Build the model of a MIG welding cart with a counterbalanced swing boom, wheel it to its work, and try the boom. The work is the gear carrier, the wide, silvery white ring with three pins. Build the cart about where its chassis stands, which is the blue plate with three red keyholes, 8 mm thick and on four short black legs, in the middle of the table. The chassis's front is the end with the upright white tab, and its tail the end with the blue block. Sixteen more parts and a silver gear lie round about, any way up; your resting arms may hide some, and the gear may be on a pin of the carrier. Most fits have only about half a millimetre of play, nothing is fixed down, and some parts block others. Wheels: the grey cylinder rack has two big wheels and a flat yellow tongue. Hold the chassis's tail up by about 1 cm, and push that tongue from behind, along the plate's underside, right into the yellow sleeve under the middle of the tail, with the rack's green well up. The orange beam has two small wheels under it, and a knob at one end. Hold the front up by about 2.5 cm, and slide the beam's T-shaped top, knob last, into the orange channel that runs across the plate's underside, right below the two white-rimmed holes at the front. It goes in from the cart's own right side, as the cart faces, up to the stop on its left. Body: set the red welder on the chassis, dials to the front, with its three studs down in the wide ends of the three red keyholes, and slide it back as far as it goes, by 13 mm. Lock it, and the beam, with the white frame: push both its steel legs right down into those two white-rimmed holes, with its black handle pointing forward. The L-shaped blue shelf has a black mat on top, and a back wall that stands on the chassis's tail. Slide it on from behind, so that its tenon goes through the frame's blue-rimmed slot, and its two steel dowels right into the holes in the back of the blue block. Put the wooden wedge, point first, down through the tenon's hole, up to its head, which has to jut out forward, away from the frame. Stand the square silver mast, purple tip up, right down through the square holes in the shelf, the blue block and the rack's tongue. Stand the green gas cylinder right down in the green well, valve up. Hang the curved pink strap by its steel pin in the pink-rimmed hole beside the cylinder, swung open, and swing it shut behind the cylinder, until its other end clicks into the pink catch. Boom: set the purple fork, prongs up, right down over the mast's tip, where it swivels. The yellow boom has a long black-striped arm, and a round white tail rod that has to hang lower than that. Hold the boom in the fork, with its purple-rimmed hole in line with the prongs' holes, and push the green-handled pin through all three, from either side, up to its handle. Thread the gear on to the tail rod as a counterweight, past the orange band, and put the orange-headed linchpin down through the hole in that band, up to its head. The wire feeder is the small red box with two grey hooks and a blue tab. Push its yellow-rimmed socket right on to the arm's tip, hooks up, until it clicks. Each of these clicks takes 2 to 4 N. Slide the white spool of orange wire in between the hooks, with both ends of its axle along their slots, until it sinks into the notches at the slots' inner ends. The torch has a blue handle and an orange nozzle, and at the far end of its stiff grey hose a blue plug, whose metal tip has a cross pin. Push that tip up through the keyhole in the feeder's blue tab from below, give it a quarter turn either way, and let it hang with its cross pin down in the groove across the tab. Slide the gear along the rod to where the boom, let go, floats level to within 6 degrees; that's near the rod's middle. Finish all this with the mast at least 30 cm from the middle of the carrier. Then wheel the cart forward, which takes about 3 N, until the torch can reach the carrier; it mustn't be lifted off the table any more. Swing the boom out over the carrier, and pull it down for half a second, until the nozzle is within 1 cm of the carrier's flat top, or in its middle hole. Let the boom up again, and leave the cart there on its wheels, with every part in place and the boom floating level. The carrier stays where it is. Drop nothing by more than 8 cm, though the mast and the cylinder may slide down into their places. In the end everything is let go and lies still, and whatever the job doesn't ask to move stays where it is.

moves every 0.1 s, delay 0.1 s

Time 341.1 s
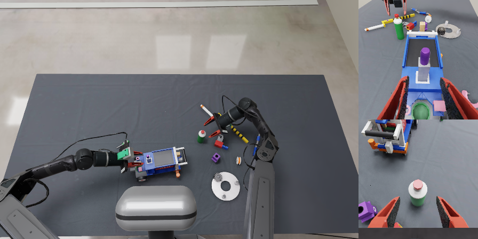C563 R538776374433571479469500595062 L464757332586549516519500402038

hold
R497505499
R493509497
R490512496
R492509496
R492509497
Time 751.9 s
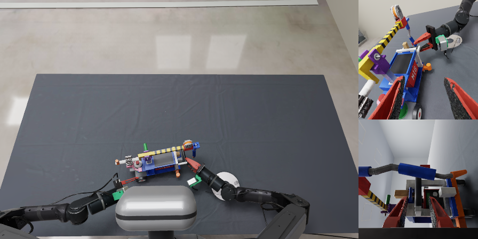C563 R512774338421500562500600500036 L465748302583533545537530412049

R497500502
R496500501
R496500501
R496500501
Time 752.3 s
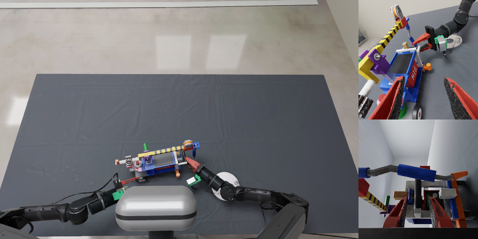C563 R511775339421500562500600500036 L465748302583533545537530412049

R497499501
R498499501
hold
R499500500500500500464
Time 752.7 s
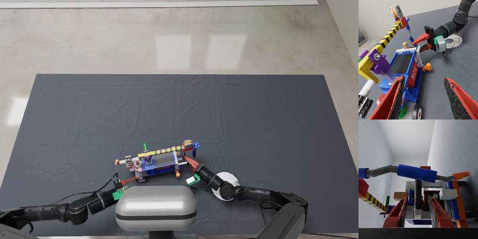C563 R511774339421500562500600500036 L465748302583533545537530412049

R499500499500500500464
R499500499500500500478
R499500499500500501489
R499500499500500501489
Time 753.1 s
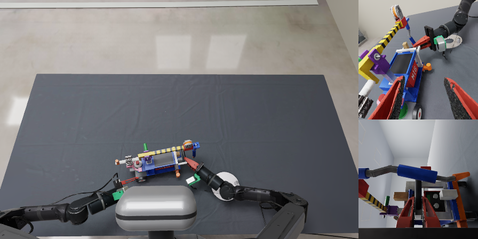C563 R511774339421500562500600500012 L465748302583533545537530412049

R499500499500500500489
hold
hold
hold
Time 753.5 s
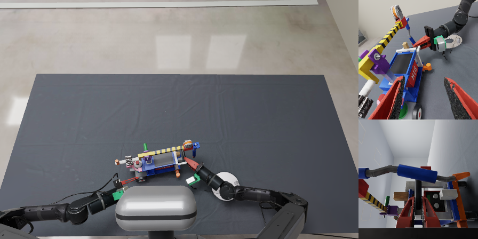C563 R511774339421500562500600500012 L465748302583533545537530412049

hold
R503500501
R508500502
R511500503
R514501503
R519501504
